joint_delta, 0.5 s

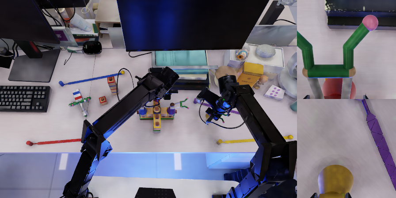R joints 5 104 79 -56 -7 -45, 362 -245 78, 11 13 -99, 77 -63 0, 23. L joints -41 130 125 -64 -18 -39, 427 2 127, 41 1 -91, 3 -100 0, 45. Camera 13 3 945, 43 4 -90, 4 -100 -3

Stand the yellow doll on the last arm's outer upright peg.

R717401531367579961486 L546378426469496524502
